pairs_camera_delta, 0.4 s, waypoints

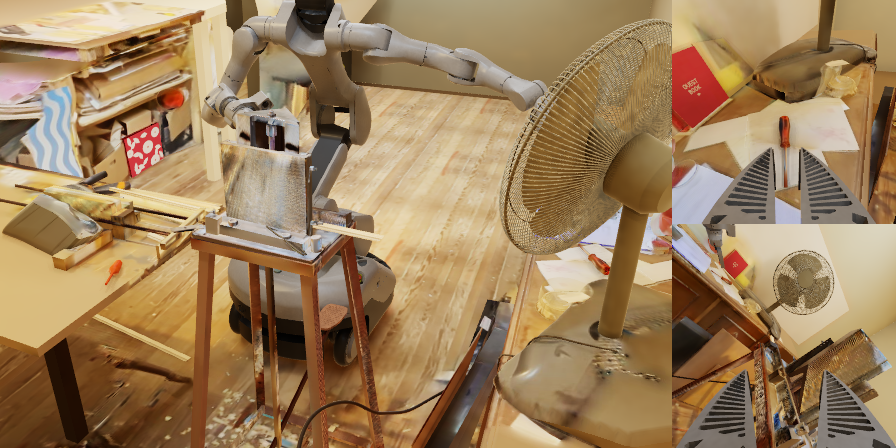R -172 -219 1754, 55 51 -66, -43 -51 -75, 94. L 633 -10 1641, 15 90 -41, -99 15 -3, 32. Base. Camera 825, 0 -89 -46

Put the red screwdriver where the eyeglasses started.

R: position x=+0 y=+0 z=+0 rotation rx=+0.0 ry=-0.1 rz=+0.0 grip=+2 | L: position x=+2 y=+0 z=+2 rotation rx=+0.1 ry=+0.1 rz=-0.2 grip=+2 | base forward=+0 left=+0 turn_left=+0.0
